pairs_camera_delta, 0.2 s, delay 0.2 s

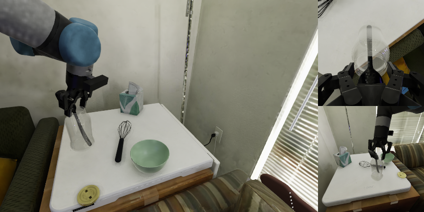R -308 11 579, -35 79 50, -31 41 -86, 60. Camera 492, 5 -89 -45

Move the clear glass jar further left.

position x=-13 y=-9 z=+20 rotation rx=-0.2 ry=+5.1 rz=+2.5 grip=-40
